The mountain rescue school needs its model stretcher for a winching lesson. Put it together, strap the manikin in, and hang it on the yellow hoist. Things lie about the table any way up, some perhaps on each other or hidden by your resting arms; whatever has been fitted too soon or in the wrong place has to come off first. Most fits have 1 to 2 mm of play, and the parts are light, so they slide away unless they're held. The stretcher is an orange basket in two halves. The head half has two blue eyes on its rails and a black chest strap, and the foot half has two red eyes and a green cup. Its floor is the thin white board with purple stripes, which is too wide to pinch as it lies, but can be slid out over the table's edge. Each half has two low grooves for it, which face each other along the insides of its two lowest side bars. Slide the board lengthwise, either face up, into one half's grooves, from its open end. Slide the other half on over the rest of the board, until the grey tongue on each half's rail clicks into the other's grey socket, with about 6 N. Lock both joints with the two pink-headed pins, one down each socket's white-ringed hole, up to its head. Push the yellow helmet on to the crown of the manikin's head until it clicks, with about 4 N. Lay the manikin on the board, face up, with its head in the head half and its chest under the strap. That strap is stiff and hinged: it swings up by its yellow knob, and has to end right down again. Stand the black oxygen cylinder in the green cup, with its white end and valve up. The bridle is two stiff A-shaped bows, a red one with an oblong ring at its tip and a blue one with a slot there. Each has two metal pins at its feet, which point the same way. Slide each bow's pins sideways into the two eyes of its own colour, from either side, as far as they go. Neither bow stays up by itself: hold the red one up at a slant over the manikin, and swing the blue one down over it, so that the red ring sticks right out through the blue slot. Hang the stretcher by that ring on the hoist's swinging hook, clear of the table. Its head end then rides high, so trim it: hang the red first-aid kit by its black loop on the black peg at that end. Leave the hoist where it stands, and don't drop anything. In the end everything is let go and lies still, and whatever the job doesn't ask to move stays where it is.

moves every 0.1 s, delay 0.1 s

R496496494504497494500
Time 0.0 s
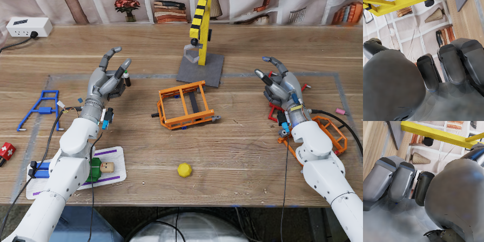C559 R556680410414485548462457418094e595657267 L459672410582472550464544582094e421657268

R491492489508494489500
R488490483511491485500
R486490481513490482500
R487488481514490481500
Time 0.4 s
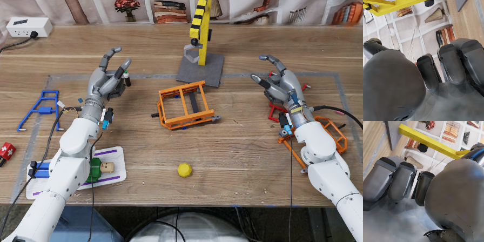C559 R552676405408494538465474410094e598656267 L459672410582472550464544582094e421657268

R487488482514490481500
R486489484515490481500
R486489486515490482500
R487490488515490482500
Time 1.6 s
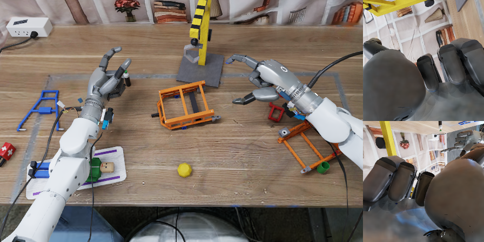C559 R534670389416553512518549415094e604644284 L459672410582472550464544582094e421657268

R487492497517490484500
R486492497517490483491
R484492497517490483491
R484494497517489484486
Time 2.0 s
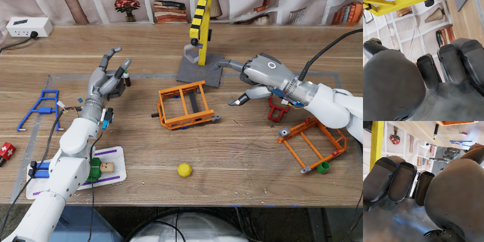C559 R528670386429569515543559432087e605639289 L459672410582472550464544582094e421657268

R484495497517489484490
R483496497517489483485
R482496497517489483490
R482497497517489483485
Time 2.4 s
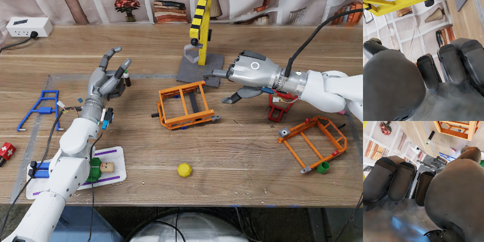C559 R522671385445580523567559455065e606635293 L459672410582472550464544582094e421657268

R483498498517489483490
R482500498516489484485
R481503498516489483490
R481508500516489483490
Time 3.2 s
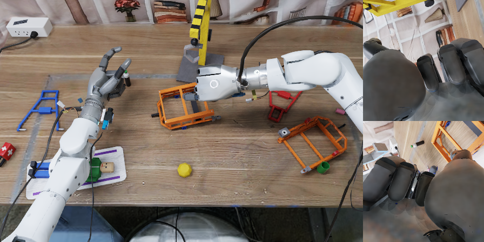C559 R510680385478583551597526500034e603630301 L459672410582472550464544582094e421657268

R479528505516490482500
R480526503513491484500
R481523502511492486500
R487515503508494490500
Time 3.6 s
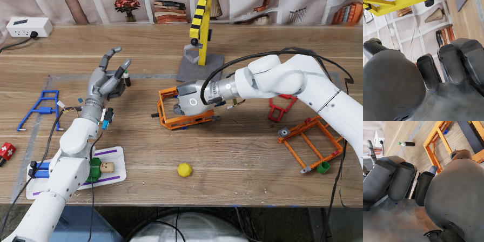C559 R504691388490575566599500515034e597630306 L459672410582472550464544582094e421657268

R490511500505495494500
R495505501503498497500
R498501500
hold
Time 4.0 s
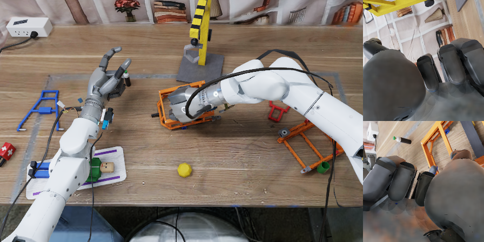C559 R501695388493571570598491519034e594630308 L459672410582472550464544582094e421657268

hold
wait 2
R499506512500500500495
R499512521500500500495
R499511518
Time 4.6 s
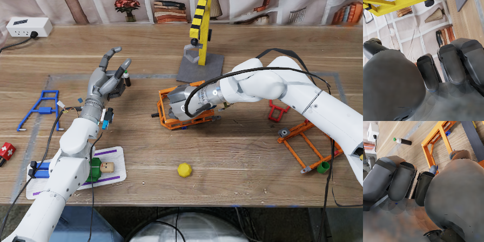C559 R500696391493571570598491520030e592629309 L459672410582472550464544582094e421657268

R499510514
R499509512
R500509511
R500506507
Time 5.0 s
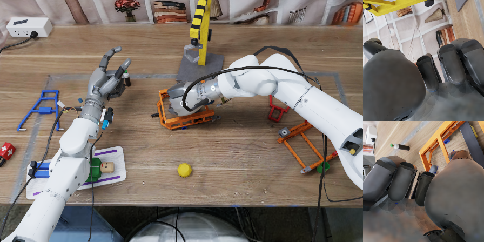C559 R500700397493571570598491519029e588628311 L459672410582472550464544582094e421657268

R499505506
R499506505
R499506505
R499506505
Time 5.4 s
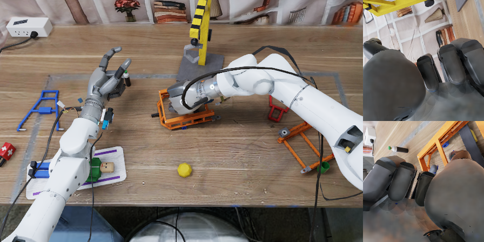C559 R500702399493571570598491519029e585628312 L459672410582472550464544582094e421657268

R499505505
R499505503500500500487
R500506501500500500487
R499504500500500500481
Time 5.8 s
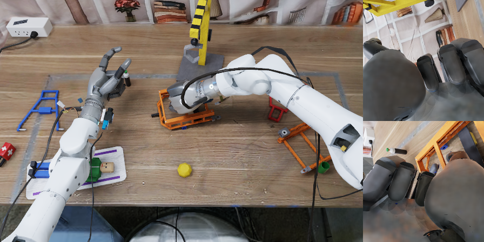C559 R500704401493571570598491519018e583628313 L459672410582472550464544582094e421657268

R500502499500500500487
R499501499
R500501499
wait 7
R500489499 L501498493504499506500
R500477499 L502497485508498512500
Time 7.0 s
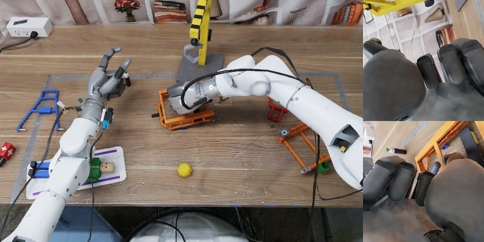C559 R500705400493571570598491519006e584628313 L459672410582473550463543583094e421657268

R499470497496505504497 L503497477512498517500
R499470494492510508497 L504498474513498520500
R500479488488513511497 L503498472514499520500
R501487484486515512497 L503497471515500520500
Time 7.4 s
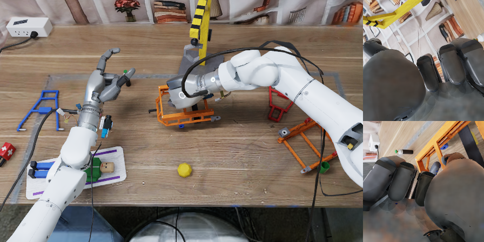C559 R499696397494577564599499510006e587628312 L460670402586485549453517587094e418657263

R502490483485516512497 L502498472515501520500
R502490482484516512497 L501498472516502519500
R502490482483515511497 L501497472516503519500
R502490482482515511497 L500498472516504519500
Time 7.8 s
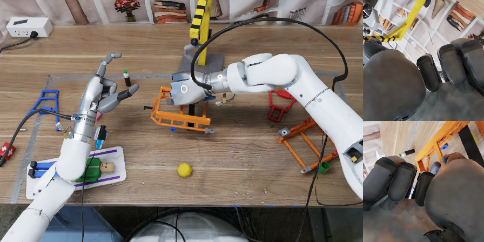C559 R499692389493589546598515487006e589633307 L463667390589499545455483588094e414655261

R500489482481514511497 L499496471516506518492
R501491483481514510497 L499495472515507518492
R502492483480513509497 L499493472515508518474
R502492483480513509497 L499492471515510518478
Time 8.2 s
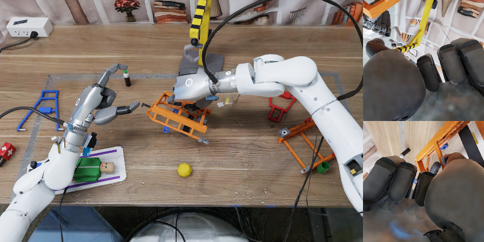C559 R499688381486597521590521463006e590639302 L464666378591514538472454584079e409652260

R501491483480513508497 L500492471514512518469
R500492482479512508497 L499490472513512517479
R500492481479510509497 L499489470512514517484
R501492482479510509497 L501489468511516517494
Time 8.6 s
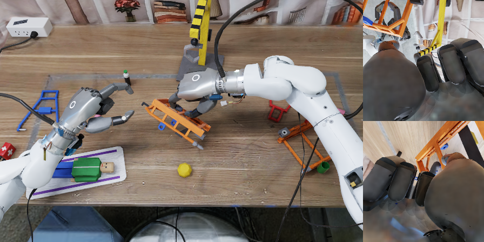C559 R499684373476597494580516442006e590643297 L466664365591531526500435576037e402645262

R502492482479509509497 L501489473508515515500
R501492481478508509497 L501489477505514513500
R501492481478507509497 L501493483503510510500
R501492481478507510497 L501495488503507507500e488481505
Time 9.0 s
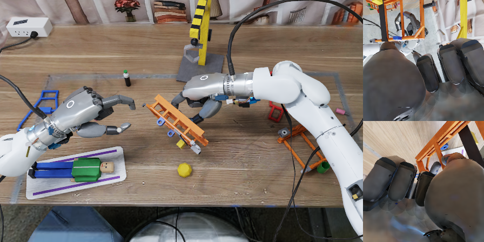C559 R499680364462587468571506430006e591647292 L466660354588547511528432567032e395638264

R501492481477506510497 L501498493502504504500e491485504
R502493480477505510497 L500500498
R501493481478505511497
R501493480478505511497
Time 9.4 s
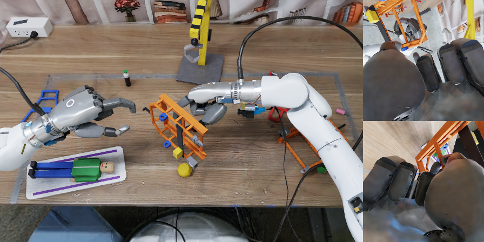C559 R500676356447566446565491425006e592650287 L467660352586551508535432564032e393633265

R501493479478503512497e506505485
R501492479478502513497e507504486 Le496493501
R501495479479501514497 Le495492501
R500496477480501515497
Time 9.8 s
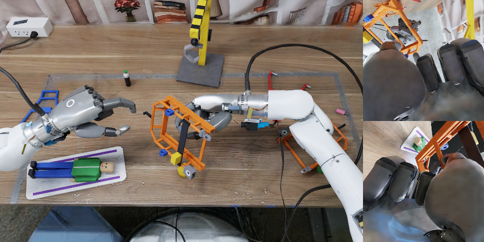C559 R500671348435536432565480427006e594653281 L467660352586551508535432564032e392632266

R499496481482501514497
R500496484484501512497e502505487
R500496489489500509497e505501492
R500501491493500505497
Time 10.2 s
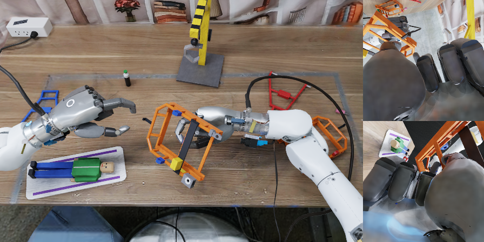C559 R500668340431506428569475432006e593656275 L467660352585551508535432564032e392631266

R499500495497500502497
hold
R500498501
R500499502
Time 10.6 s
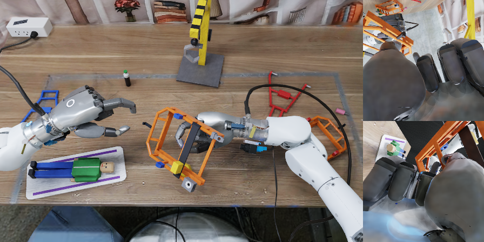C559 R500669338431501427570474433006e594656273 L467660352585551508535432564032e392631266

R500499502
hold
R500498501
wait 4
L509505499500500500493
L516510498500500500493
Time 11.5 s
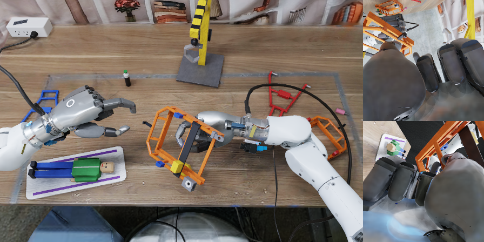C559 R500668338431501428570474433006e594656273 L467660352585551509535432564030e392632266

L517511496
L515510497
L513508499
L512508498
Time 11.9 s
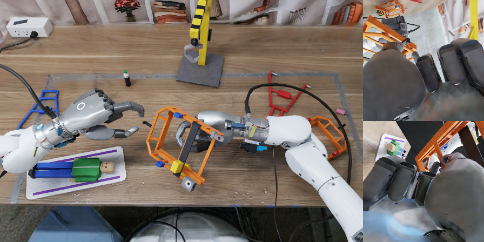C559 R500668338431501428570474433006e594656273 L472663352585551509535432564025e393634266

L508505498
L506505499
L507505500
L508506500
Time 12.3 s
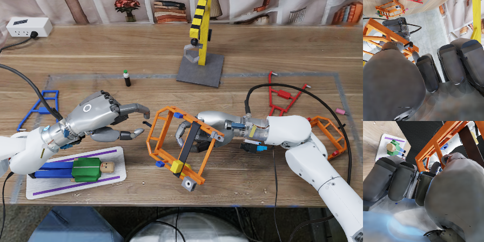C559 R500668338431501428570474433006e594656273 L475665352585551508535432564025e394635266

L507505500
L506504500
L505502499500500500488
L505501499500500500488
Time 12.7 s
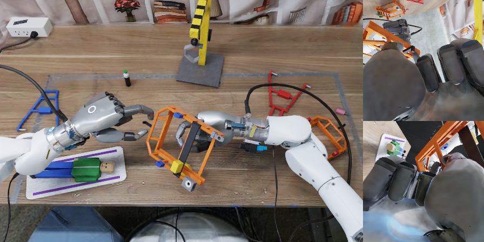C559 R500668338431501428570474433006e594656273 L477666352585551508535432564022e395636266

L503501498500500500483
L502501499500500500489
hold
hold
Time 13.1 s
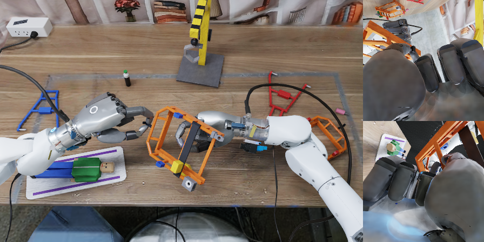C559 R500668338431501428570474433006e594656273 L478666352585551509535432564004e395637265

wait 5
R499500500500500500523
R499500500500500500523
R500500500500500500515
L499498501
L499498501
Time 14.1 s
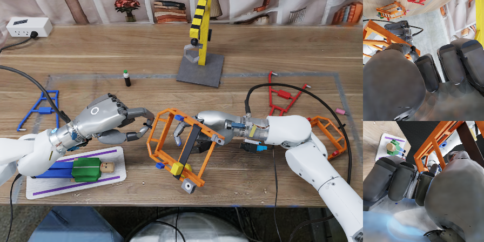C559 R500668339431501428570474433023e594656274 L478667352585552508535432564004e395637265

L499498501
hold
R507501507
R514501514
R518499520
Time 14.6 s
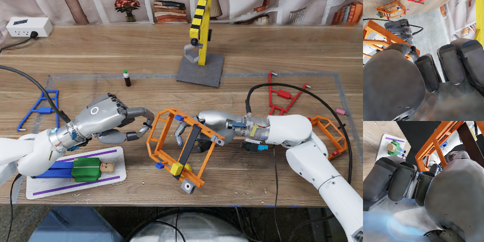C559 R501669340431500427570474434023e594655275 L478667352585551508535432564004e395637265

R518498521
R511499513e505491514
R503499506e506493507
R499503499
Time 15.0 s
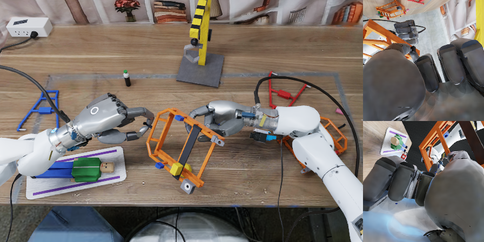C559 R507668346431500428570475433023e594653280 L478666352585551508535432564004e395637265

R499502498
hold
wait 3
R500509500505501495500 L491495510495495504499
R500518501511502490500 L482490520490489507499
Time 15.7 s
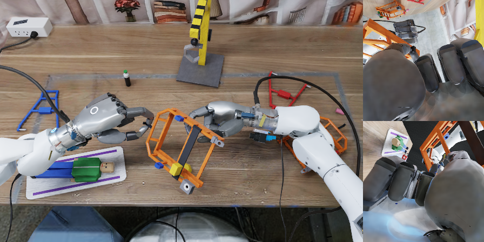C559 R506669346431503428569474432023e595652280 L478666353585552509534433566004e394636265

R501520501514503489500 L477490522488488510499
R500520500514503489500 L480495517487489511499
R500520499513503488500e516493493 L480496518488489510499
R500520499513503488500e516493493 L480496518488489510499
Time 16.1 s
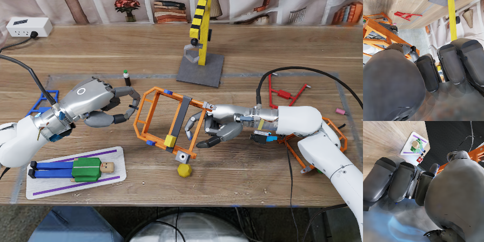C559 R506678347430528434562477425023e599651278 L469661363576563514527449582004e387625260

R500521497513502488500 L480501519487489510499
R499521497513502489500 L481502519488489510499e496490493
R499520498513502489518 L481507520488489510499e500502494
R500520499513503488518 L482508521488488508499
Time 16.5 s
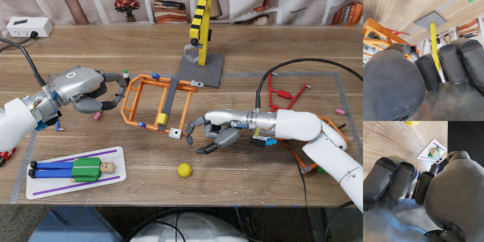C559 R507687347435552445555483419027e604649275 L459662372564576513518469593004e383617258

R500519499513503489527 L484516520489489508499
R499518498512503490519 L486520519491491508499e507517506
R499511498507502494510 L493514512494495504499e508521504
R499509498506502494509 L496516510496495501499
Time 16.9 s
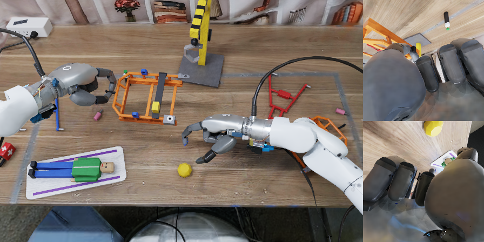C559 R507695348442570458550490414056e608648270 L452669379553585509507485599004e385620259

R501513501508502492508 L492525512496494503499
R499513499508502493500 L492532509494495504499
R499513498508502493500 L495532508495496503499
R499513497507502493500 L495533509496496503499
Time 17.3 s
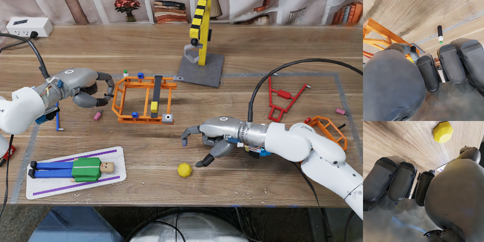C559 R507700348449580469547496412064e609648267 L448679383548587508500491600004e388626261

R498513497507502493500 L496537508496496503499
R499509498505501495500 L498526505497498501499
R498504497 L499526505497498501499
L497528506497497502499
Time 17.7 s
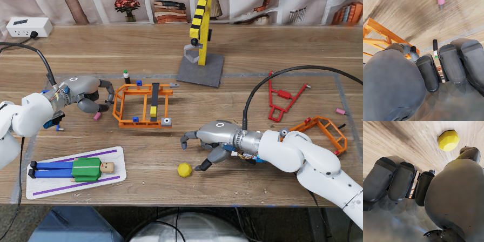C559 R507704348455586477545500411064e609649265 L446691386545589506495496600004e391631264

L498530504497497502499
L499522503498498501499
L501518502
L502516501
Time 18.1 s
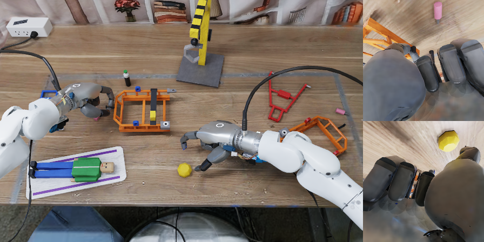C559 R507704348455586477545500411064e609649265 L444701388543590505491499600004e394634266

L503515499
L502512499
L502509500
L502508500
